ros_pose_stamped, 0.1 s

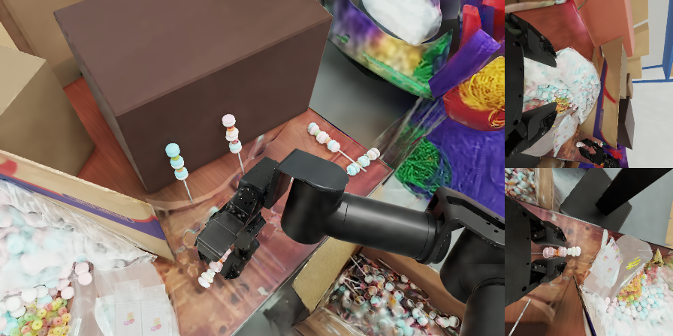R 350 -91 48, -19 41 -89, 84 54 6, 26. L 263 434 265, 75 -32 -58, -40 -92 0, 82. Camera 142 -48 853, 43 -21 -88, -36 -93 4
right_pose: {position: {x: 0.3503, y: -0.0905, z: 0.0479}, orientation: {x: -0.458, y: -0.858, z: -0.137, w: 0.186}}
right_gripper: {position: 0.0264}
left_pose: {position: {x: 0.2627, y: 0.4340, z: 0.2654}, orientation: {x: 0.869, y: -0.182, z: 0.450, w: 0.092}}
left_gripper: {position: 0.0824}

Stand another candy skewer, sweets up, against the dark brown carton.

right_pose: {position: {x: 0.3667, y: -0.0960, z: 0.0644}, orientation: {x: -0.501, y: -0.822, z: -0.200, w: 0.183}}
right_gripper: {position: 0.0244}
